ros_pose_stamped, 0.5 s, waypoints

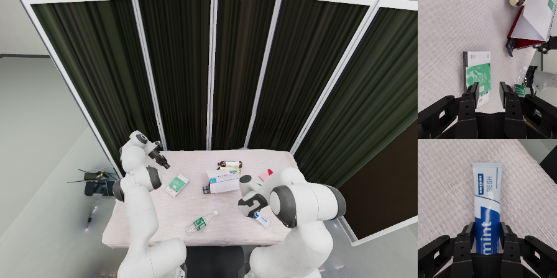R 331 -245 36, -20 -30 -93, -83 56 0, 34. L 604 364 126, -39 -71 -59, -29 -51 81, 30. Camera -111 48 1163, 70 2 -72, 4 -100 2
right_pose: {position: {x: 0.3314, y: -0.2450, z: 0.0358}, orientation: {x: 0.461, y: -0.869, z: 0.087, w: 0.161}}
right_gripper: {position: 0.0338}
left_pose: {position: {x: 0.6041, y: 0.3642, z: 0.1256}, orientation: {x: 0.862, y: -0.223, z: -0.112, w: 0.441}}
left_gripper: {position: 0.0303}

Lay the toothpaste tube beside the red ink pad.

right_pose: {position: {x: 0.5370, y: -0.2682, z: 0.0766}, orientation: {x: 0.179, y: -0.966, z: 0.034, w: 0.186}}
right_gripper: {position: 0.0001}
left_pose: {position: {x: 0.6040, y: 0.3642, z: 0.1254}, orientation: {x: 0.862, y: -0.223, z: -0.112, w: 0.441}}
left_gripper: {position: 0.0297}
